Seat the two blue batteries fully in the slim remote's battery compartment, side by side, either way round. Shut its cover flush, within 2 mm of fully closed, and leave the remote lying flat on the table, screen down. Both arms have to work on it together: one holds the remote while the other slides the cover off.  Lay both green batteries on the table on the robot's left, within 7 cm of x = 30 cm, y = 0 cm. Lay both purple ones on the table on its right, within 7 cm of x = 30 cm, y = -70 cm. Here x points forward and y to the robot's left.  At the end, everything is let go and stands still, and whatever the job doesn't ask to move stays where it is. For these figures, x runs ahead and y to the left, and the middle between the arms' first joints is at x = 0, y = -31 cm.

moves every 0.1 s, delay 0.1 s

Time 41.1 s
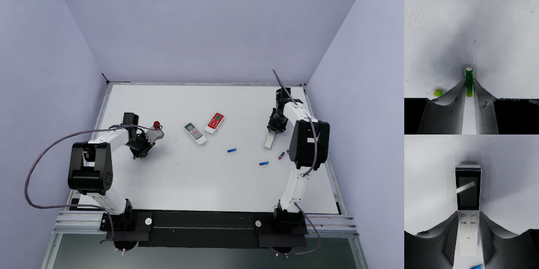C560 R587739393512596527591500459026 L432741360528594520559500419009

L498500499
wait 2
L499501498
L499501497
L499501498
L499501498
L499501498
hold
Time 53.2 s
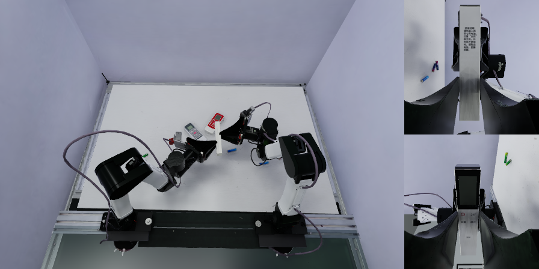C560 R517702367404500527500600500026 L512703357562500578500400500026

R501499504 L500499487499504500490
R501499504 L500499487499505500490
R501499504 L500499487499505500490
R502499504 L501500488499504500490
R502500503 L502500492499503500490
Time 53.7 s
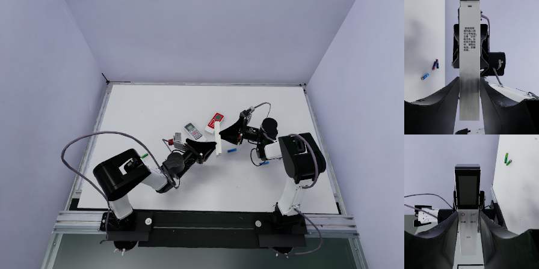C560 R517702368404500528500600500026 L512702355564500577500400500026

L501500498
hold
hold
L500500491
L498500484
L496500471
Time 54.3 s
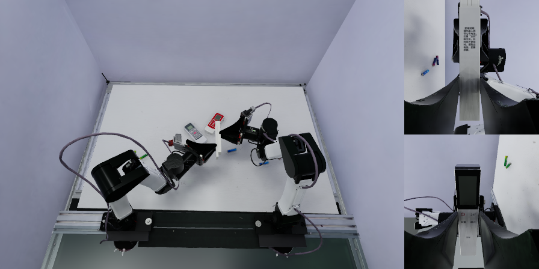C560 R518702368405500530500600499026 L512702353565501576501400500027

R499499498 L493500465
R499499497 L490500463500497499490
R499499497 L487500466500495499490
R499499497 L477500476501493499490
R499499497 L467500486501491500490
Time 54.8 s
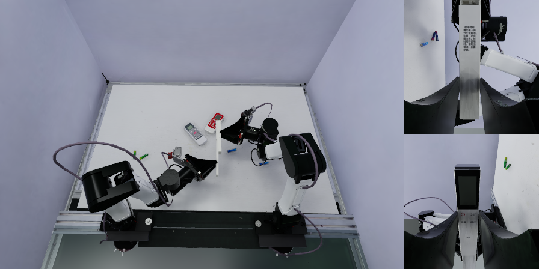C560 R518702369405500531500600499026 L511702332573501569501400501027

R499499497 L453504502502490507490
R499499498 L445507512503491514490
R499499498 L447515519504494525490
R499499498 L451529521504496535490
L455551518501501550490
